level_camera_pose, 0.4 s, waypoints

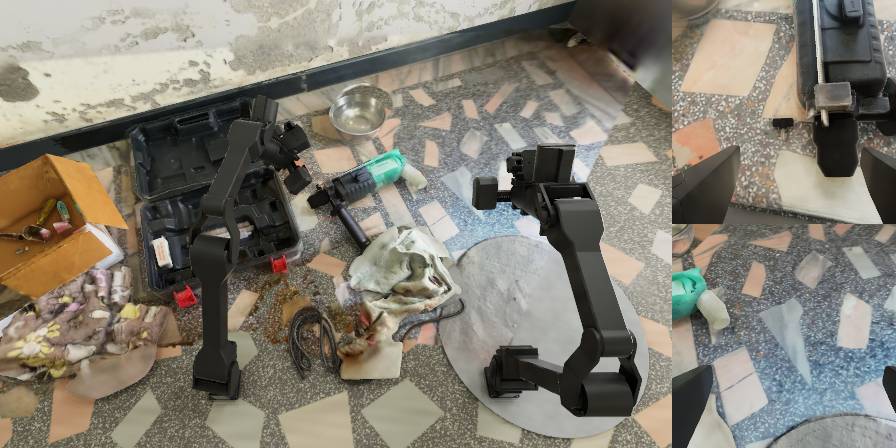R 348 680 502, 2 66 75, 100 -3 0, 86. L -110 804 660, 45 83 32, 46 8 -88, 60. Camera 965, -2 86 52, 100 2 0
R587670375502566575600497500086 L472701415545583532546508412060

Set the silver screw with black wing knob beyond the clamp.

done
